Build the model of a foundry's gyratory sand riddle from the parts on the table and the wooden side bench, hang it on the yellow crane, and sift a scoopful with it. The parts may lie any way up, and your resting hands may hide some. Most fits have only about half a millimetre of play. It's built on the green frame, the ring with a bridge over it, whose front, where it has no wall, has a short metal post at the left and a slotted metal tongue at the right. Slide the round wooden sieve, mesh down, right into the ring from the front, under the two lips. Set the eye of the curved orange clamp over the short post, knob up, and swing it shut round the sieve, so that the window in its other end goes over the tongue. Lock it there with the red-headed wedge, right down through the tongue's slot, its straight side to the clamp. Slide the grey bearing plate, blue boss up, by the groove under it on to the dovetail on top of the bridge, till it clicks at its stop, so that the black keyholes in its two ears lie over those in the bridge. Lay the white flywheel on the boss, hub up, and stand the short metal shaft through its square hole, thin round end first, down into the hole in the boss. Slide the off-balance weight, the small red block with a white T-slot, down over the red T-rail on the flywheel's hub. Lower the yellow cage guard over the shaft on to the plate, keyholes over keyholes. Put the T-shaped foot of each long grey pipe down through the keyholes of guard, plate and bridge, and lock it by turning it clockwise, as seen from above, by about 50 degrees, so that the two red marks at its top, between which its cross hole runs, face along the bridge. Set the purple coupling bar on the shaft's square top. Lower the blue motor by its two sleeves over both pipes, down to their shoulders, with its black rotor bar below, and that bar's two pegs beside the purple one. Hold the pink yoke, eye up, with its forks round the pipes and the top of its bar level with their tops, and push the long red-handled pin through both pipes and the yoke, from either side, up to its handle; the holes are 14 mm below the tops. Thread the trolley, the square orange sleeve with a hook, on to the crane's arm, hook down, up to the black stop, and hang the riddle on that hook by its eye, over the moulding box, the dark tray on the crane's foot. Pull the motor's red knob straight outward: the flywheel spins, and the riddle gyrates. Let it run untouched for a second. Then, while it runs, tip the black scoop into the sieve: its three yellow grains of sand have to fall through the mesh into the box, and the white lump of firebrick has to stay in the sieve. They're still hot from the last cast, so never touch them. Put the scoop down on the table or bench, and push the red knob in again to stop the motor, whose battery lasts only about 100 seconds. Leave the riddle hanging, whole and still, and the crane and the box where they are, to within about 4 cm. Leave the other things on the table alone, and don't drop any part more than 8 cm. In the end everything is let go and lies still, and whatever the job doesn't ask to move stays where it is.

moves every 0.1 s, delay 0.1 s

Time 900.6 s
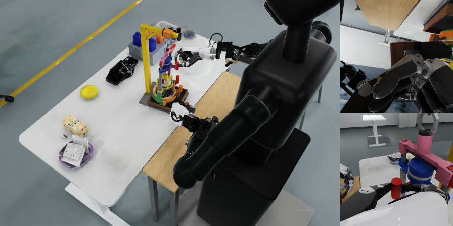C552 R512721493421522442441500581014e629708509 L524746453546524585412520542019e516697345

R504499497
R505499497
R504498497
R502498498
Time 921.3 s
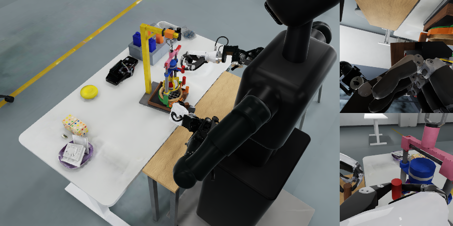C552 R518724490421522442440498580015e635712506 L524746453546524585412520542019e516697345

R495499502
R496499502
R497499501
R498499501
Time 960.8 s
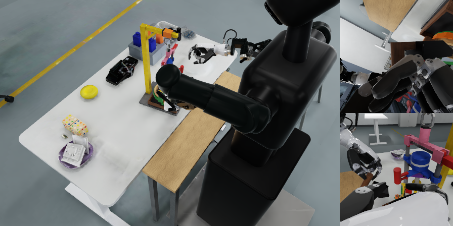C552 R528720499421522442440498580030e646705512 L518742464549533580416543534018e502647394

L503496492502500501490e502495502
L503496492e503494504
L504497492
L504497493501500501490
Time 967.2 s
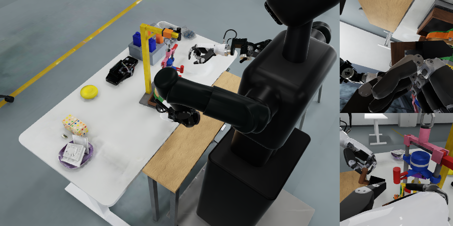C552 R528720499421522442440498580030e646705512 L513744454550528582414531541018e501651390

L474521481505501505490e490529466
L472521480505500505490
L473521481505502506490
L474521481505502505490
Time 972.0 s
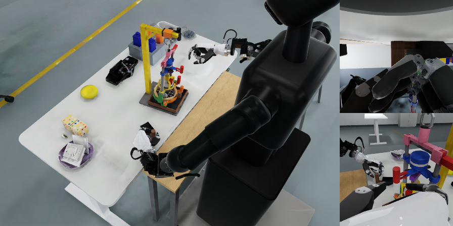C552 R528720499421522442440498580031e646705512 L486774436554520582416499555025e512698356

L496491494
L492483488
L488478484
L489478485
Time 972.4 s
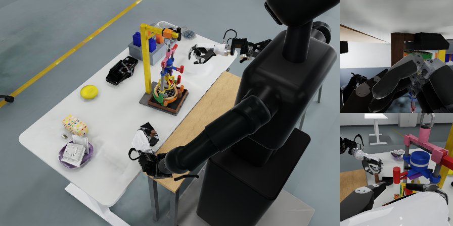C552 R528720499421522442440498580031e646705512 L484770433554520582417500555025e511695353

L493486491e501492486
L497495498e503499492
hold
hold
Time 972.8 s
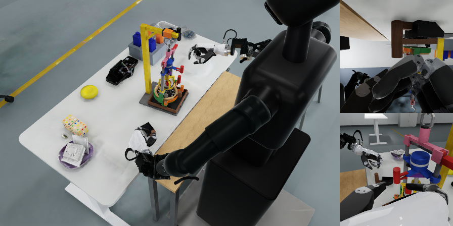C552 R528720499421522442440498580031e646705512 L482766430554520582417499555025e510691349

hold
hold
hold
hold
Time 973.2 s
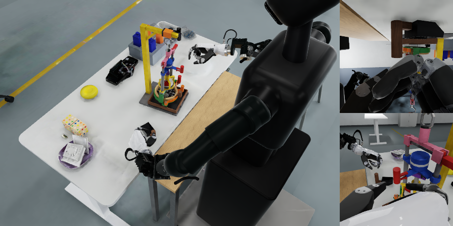C552 R528720499421522442440498580031e646705512 L482766430554520582417499555025e510691349

R496501497
R491502493
R487501491
R487500491
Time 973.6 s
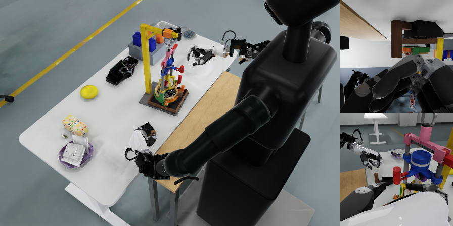C552 R526721498421523442441498580031e644706511 L482766430554520582416500555026e510691349

R492500494
R492500494
R489501492
R487501490
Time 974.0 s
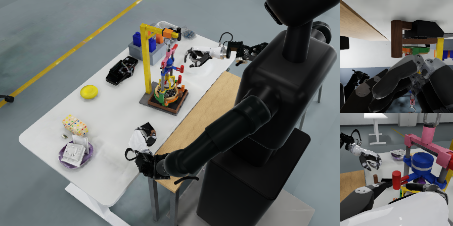C552 R523722495421522442441498580031e640708510 L482766430554520582416500555026e510691349

R488501492
R490501493
R490501493
R491500493
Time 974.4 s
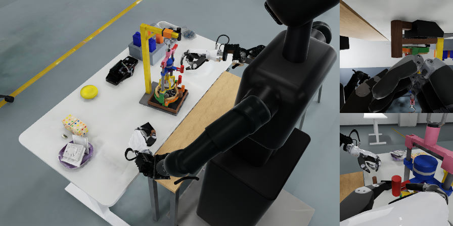C552 R519723492421522442441498580031e636709508 L482766430554520582416499555026e510691349

R493499495
R496499497500500500467
R498499499500500500467
R498499500500500500489
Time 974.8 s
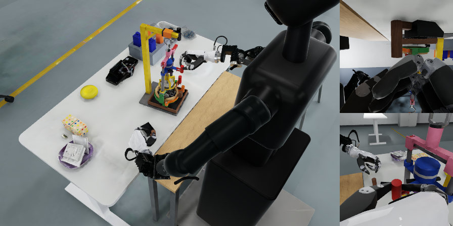C552 R517723491421522442441498580014e634710508 L482766430554520582416499555026e510691349

R498499500500500500489
R495499501500500501489
R493499502
R494499502
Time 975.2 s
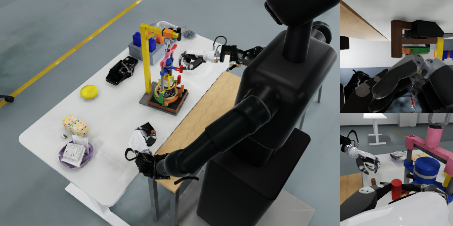C552 R516723491421522442441498580014e633710507 L482766430554520582416499555026e510691349

R495499503
R494499503
R494499503
R495499501
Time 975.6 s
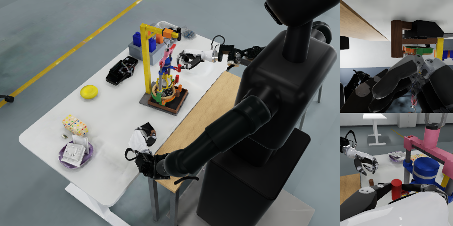C552 R514723492421522442441497580014e631710507 L482766430554520582416499555026e510691349

R496500502
R496500502
R495500503
R495500502
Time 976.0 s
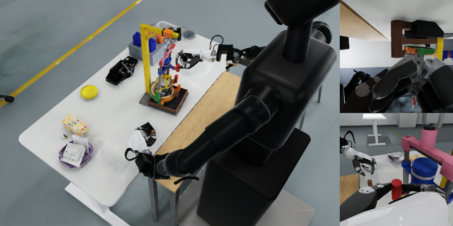C552 R512723493421522442441497580014e630710507 L482766430554520582416499555026e510691349

R496500501
R497500502
R496500502
R495500503
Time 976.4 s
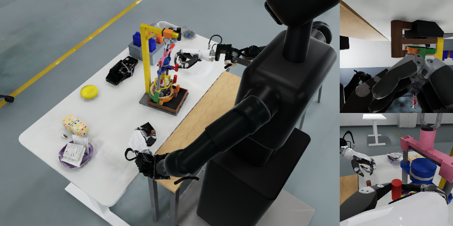C552 R511723493421521442441497580014e628710507 L482766430554520582416499555026e510691349

R495500502
R497500502
hold
hold
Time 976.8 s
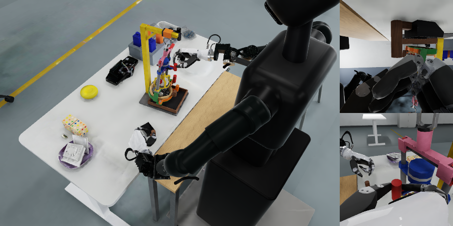C552 R509723494421521442440497580014e627710507 L482766430554520582416499555026e510691349

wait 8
R502500499
R503500498
R504500498
R504500498
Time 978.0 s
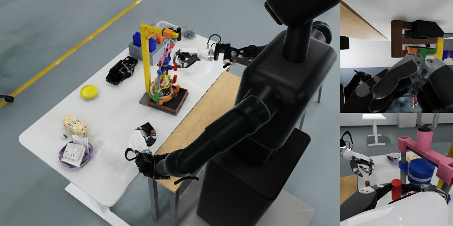C552 R510723494421522442441498580014e628710507 L482766430554520582416499555026e510691349

R505500498
R504500498
R504500498
R505500497
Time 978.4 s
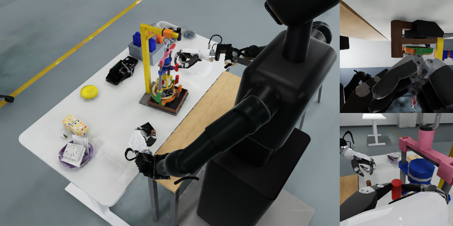C552 R511723493421522443441498581014e629710507 L482766430554520582416499555026e510691349

R505500497
R504499498
R504499498
R504499498
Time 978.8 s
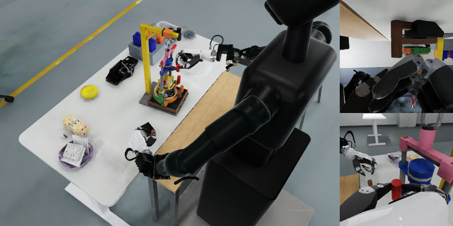C552 R512723493421522443441498581014e630710507 L482766430554520582416499555026e510691349

R503499498
R502499498
hold
hold
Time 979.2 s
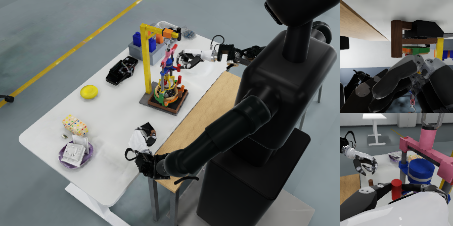C552 R513723492421522443441498581014e631710507 L482766430554520582416499555026e510691349

hold
hold
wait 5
R500500500500500500522
R500500500500500500522
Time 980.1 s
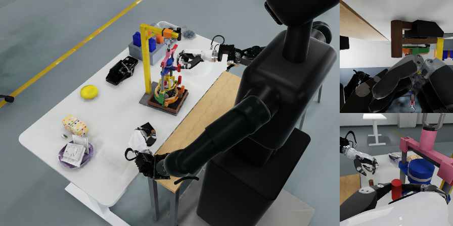C552 R513723492421522442441498580015e631710507 L482766430554520582416499555026e510691349

R500500500500500500515
hold
hold
hold
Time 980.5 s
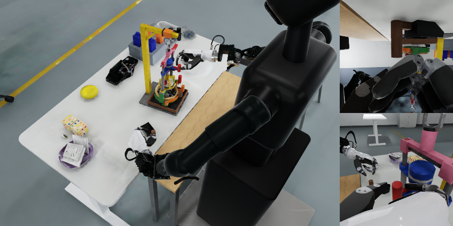C552 R513723492421522442441497580027e631710507 L482766430554520582416499555026e510691349

hold
hold
hold
hold
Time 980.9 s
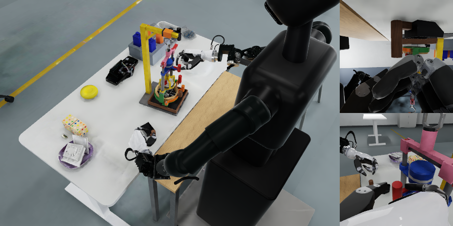C552 R513723492421522442441497580027e631710507 L482766430554520582416499555026e510691349

hold
hold
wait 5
R504499504
R509498507
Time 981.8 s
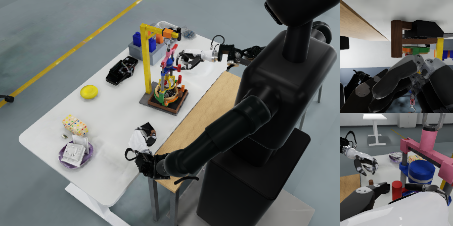C552 R514723492421522442441498580027e631710508 L482766430554520582416499555026e510691349

R512496509
R512497509
R508498506
R508498506
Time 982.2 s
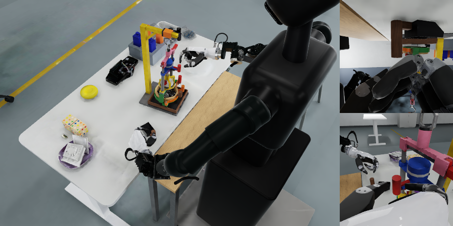C552 R518722495421522443441498580027e636709509 L482766430554520582416499555026e510691349

R510496507
R512496508501499500500
R512496508
R509497507
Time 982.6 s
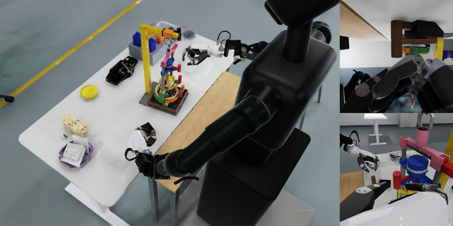C552 R522721498422522442440497580027e640706511 L482766430554520582416499555026e510691349

R519487510505497497500
R530475514509493494500
R536468520513492493500
R537467521514492493500
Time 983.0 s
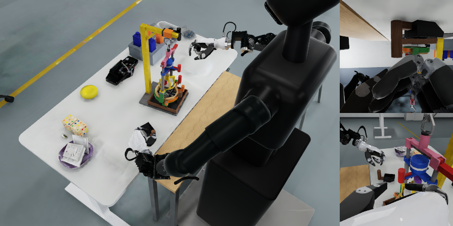C552 R531714502427530439435495575027e648698516 L482766430554520582416499555026e510691349

R538467521515492493500
R538468521515491493500
R538469521514491492500
R538469522514492492500
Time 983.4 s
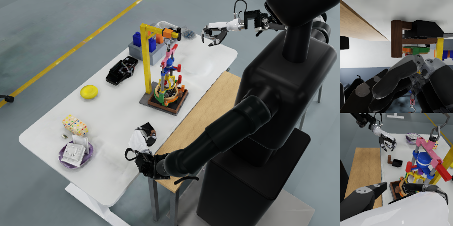C552 R546701509439548437424489565027e661679521 L482766430554520582416499555026e510691349

R523481514510496496500
R508495507504500498500
hold
hold
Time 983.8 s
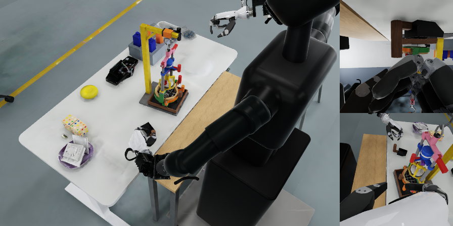C552 R553695514445558439421487560027e668667520 L482766430554520582416499555026e510691349

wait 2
L497492491
L495483482
L493479478
L494479480
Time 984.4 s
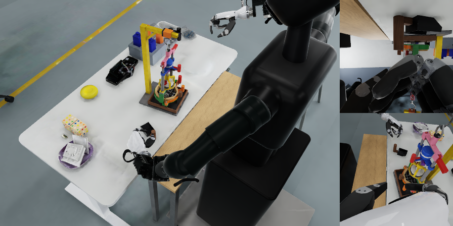C552 R553695514445558439421487559027e667667520 L481761426554520582416499555026e510687345

L494480480e506486480
L494480479e508487480
L495489486
L499496496
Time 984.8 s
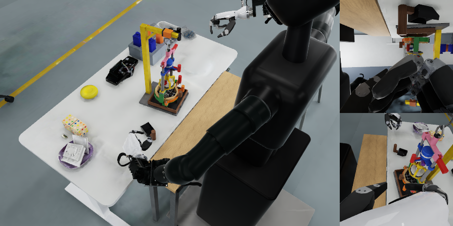C552 R553695514445558439421487559027e667667520 L478754418553520582416499555026e512682339

L502499501
hold
hold
hold
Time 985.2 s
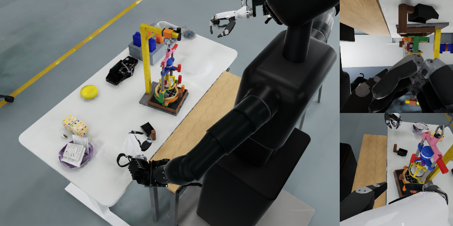C552 R553695513445558439421487559027e667667520 L478753417554520582416499555026e512681338

hold
hold
hold
hold
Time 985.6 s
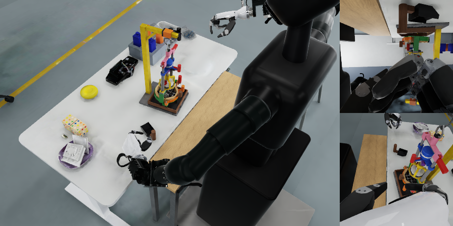C552 R553695513445558439421487559027e667667520 L478753417554520582416499555026e512681338

hold
hold
hold
hold
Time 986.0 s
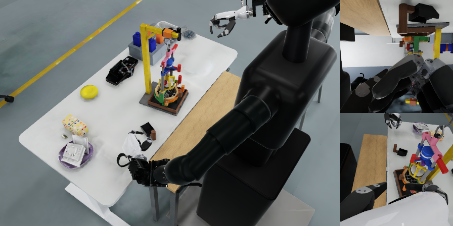C552 R553695513445558439421487559028e667667520 L478753417554520582416499555026e512681338

hold
hold
hold
hold
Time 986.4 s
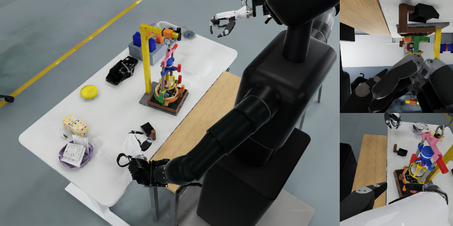C552 R553695513445558439421487559028e667667520 L478753417554520582416499555026e512681338

done
